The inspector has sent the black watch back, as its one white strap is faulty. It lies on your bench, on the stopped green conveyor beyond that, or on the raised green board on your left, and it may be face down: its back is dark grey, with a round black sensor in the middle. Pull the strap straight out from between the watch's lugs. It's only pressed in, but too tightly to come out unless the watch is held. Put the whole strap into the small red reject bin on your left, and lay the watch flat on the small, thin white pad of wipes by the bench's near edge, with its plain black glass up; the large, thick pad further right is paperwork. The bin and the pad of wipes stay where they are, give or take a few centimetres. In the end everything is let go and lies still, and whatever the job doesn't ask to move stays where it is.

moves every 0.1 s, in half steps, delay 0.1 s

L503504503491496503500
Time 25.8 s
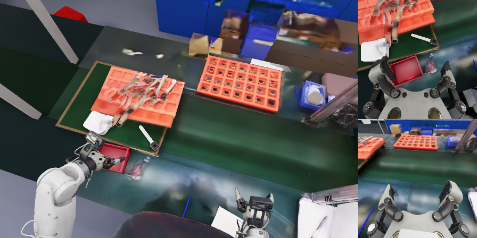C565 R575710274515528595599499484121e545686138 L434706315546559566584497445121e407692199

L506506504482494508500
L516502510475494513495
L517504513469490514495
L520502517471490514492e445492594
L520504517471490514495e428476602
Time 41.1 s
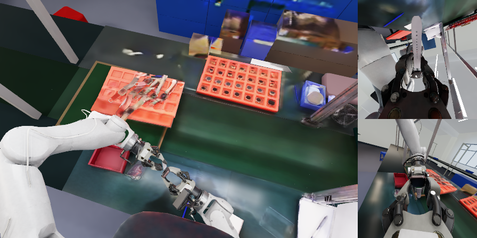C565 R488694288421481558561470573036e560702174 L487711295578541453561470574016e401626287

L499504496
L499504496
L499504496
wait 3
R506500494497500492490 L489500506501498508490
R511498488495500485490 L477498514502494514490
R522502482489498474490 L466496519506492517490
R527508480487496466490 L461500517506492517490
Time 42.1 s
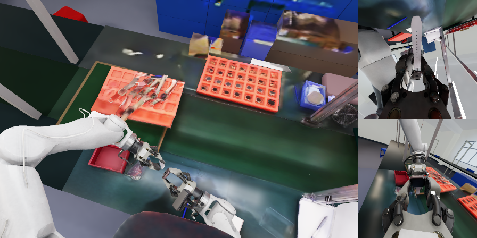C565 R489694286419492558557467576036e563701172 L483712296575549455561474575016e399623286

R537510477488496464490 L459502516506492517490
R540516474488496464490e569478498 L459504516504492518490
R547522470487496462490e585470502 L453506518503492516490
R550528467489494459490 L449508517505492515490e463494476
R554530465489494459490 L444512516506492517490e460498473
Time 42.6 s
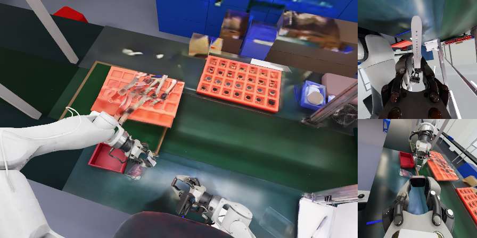C565 R499699278419526553541461582036e576696171 L471714300568562462560481578016e393619282

R558532466487494462490e582456505 L449508517505492515490
R538518481494496477490e575458511 L470500512503494508490
R540524481494496475490 L470504510503494508490
R549534469490496470490 L458510512504494511490
R541524478494498477490e556454505 L464508512503496509490
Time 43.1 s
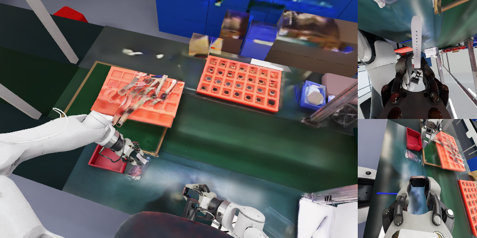C565 R510707271427551546527460587036e591687171 L461717303563570468558485580016e387618278

R541526478492498477490e560446510 L468508511503496509490
R553536468489494468490 L458512512504494511490
R545530477491496473490 L463510510501494510490
R542528475492498477490 L465510509501494510490
R551536470491496472490e542450505 L460512513504494511490
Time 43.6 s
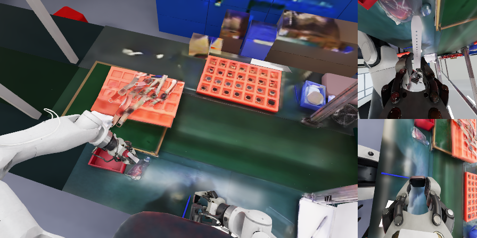C565 R521714265439568540517462591036e601677172 L452719305558577471556489582016e384617275

R544532473492496475490e539450510 L463510510503496509490
R549532475491498473490 L463510510503496508490
R553538470490496470490 L458514514504494511490
R542530475492496475490 L462514513503494509490
R542530475492498475490 L465512509503494509490
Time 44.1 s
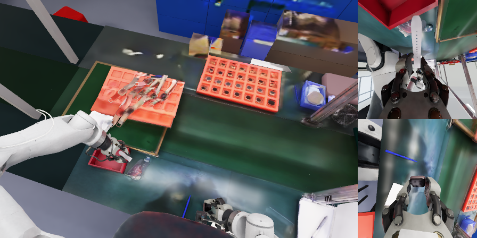C565 R532723257455584531505467594036e607669173 L443723307551582475554491584016e382616273

R549538471491496472490e517476513 L458518512504492513490e499490498
R539530477491496478490e518476515 L467514509501494510490e504488501
R542532480491496473490 L465514507502496512490
R551540477489496468490 L456518513504494513490
R530528482491498480490 L467514509503494509490
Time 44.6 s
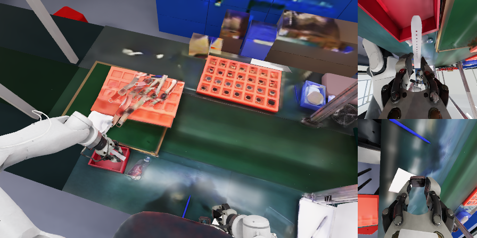C565 R544732250477595522494476597036e609667176 L433728309543588480551494586016e382615273

R529528484492498477490 L471518507502494512490
R541540478489496468490e499508530 L467524509503492516490
R538544475487494466490e498512539 L463528508504492518490
R536536482487494466490 L466526505503492516490e511494507
R518524492493496479490 L479518501501496510490e511492509
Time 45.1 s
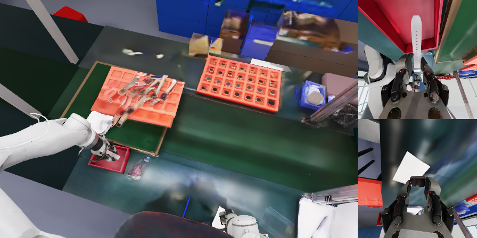C565 R554741244503599511486489598036e609669183 L425734312532594486545498589016e382616273

R509522495494498483490 L487512500502498506490
R516522492492498477490e515474577 L492512503
R514518498493496479490e519456595 L495514497499498504490
R520510508496494482490 L494510500e512496511
R513508508499496490490 L497506503
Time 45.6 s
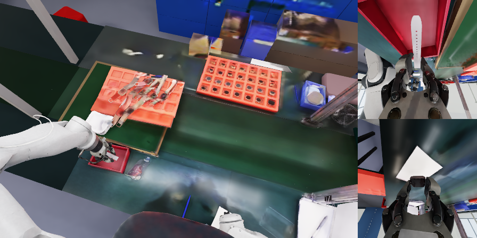C565 R556746241518598505483498599036e609667195 L423737311528595487545499590016e384615274

R508510506500500494490 L492506503501498502490
R507512502500500494490e501488527 L494508502
R505510503e501486529 L496508499501498502490
R506508504501498496490 L496508501
R506508504500500494490 L499506503501498504490
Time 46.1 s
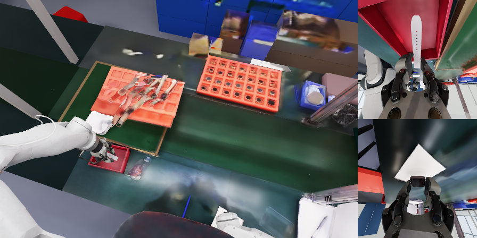C565 R558749241522598505482499598036e609664202 L422739312527595488544499590016e385615275

R504508501 L499504503
R500504500e500488519
Re501486516
R504498507
R502498506
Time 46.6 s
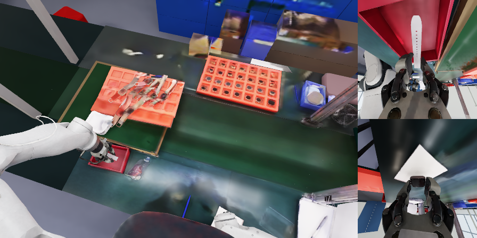C565 R558750241524597504482500598036e609663204 L422739312526596489543499590016e385616276

hold
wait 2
R502502499 L499504498
R502506499 L499508496
R502508499 L496510495
R499506498e502482520 L497508497
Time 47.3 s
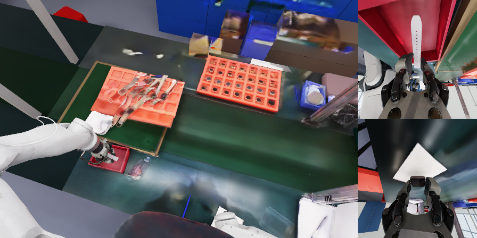C565 R558751242524597505482500598036e609663205 L422740311526596488543499590016e385616276

R499506496e502478525 L497508499
R503504503 L496508499
R501506502 L495510497
R500504500 L496508499
R500504500e500484519 L496508501
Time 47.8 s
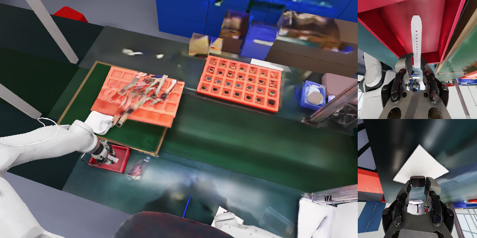C565 R558752241524597505482500598036e609660208 L421742310526596488543499590016e386617276

R499506498e501482523 L499510503
R503504503 L498512501
R501504502 L498512501
R500504500 L496510501
Re499486517 L499510503
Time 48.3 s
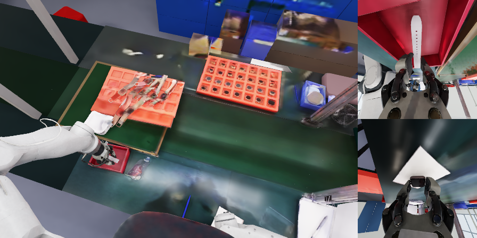C565 R559753241524597504482500598036e609658211 L421745310526596488543499590016e387619277

R499504498e499482521 L499510503
R501502504 L499512503
L496512501
R498502501 L498510501
R500504500e497486518 L498506501
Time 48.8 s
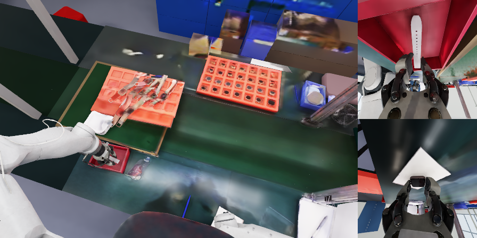C565 R559754241524597504482500598036e609656214 L421748310526596488543499590016e388620278

R500506500e496484520
R501504504
R500500500 L500500500
hold
R500498500
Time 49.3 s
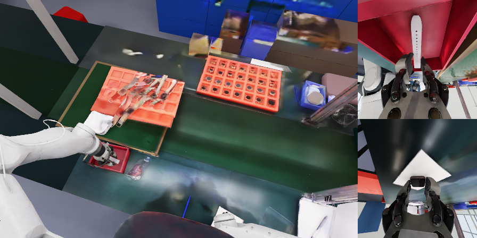C565 R558755241524597504482500598036e608655216 L421748310526596488543499590016e388621279

R500496500
hold
hold
hold
hold
R502498499500500500520 L500500500500500500523
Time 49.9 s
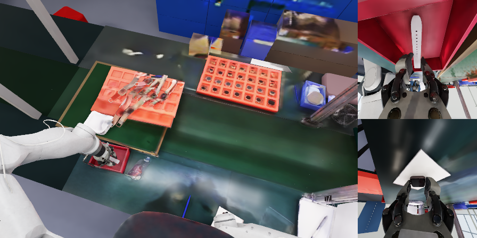C565 R558754241524597504482500598036e608655216 L421748310526596488543499590016e388621279

R502498499500500500520 L500500500500500500523
R502500499500500500518 L500500500500500500518
R500500500e499492509
R497486499e501484510 L498486501
R494472502 L496472501
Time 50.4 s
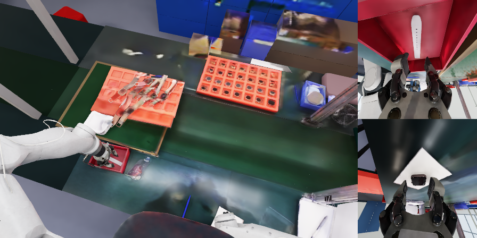C565 R558753240524597504483500598055e609653216 L421747310526596488543499590038e387619277

R492448501 L491450505
R492432501 L489432506
R491420505e508446510 L489420510
R491414505e507436515 L488416508
R496446508 L494450508
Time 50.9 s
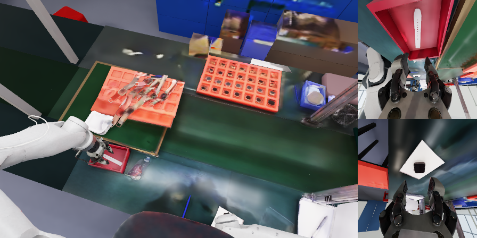C565 R556736239524597503483501598055e610646217 L419730311525596488543500590038e382613272

R498482507 L500484506
hold
hold
hold
hold
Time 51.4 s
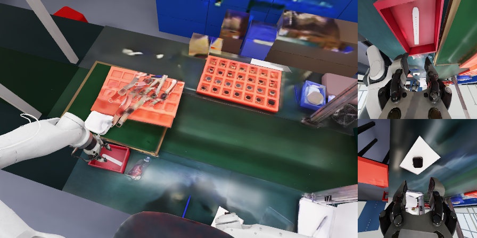C565 R556734240524597505482500598055e610642218 L419728312526596489543499590038e380611269

hold
hold
hold
hold
hold
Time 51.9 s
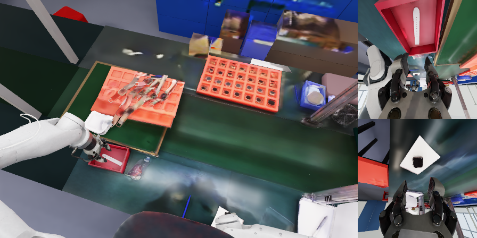C565 R556734240524597505482500598055e610642218 L419728312526596489543499590038e380611269

hold
hold
hold
hold
hold
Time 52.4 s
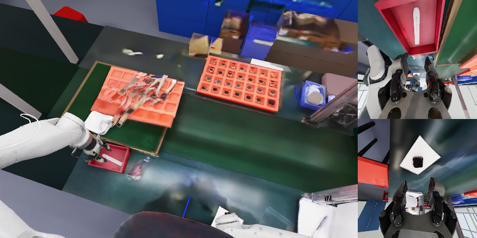C565 R556734240524597505482500598055e610642218 L419728312526596488543499590038e380611269

done
